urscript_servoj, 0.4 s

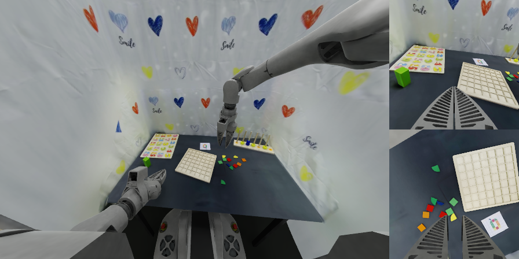R joints 54 -21 -146 -82 31 22 58, 395 -146 144, 0 -1 -100, 54 84 -1, 30. L joints 130 8 -8 -159 -19 38 -3, 236 186 98, 86 -20 -46, -14 -98 16, 0. Base. Camera -115 25 582, 84 1 -54, 0 -100 0
servoj([0.9476, -0.3623, -2.5566, -1.4264, 0.5377, 0.3767, 1.0154]) # right
rq_move(191) # right
servoj([2.2652, 0.1378, -0.1439, -2.7760, -0.3325, 0.6586, -0.0498]) # left
rq_move(255) # left
set_base([0.000, 0.000, 0.0000])

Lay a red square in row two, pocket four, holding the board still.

rq_move(189) # right
set_base([0.019, 0.004, 0.0000])
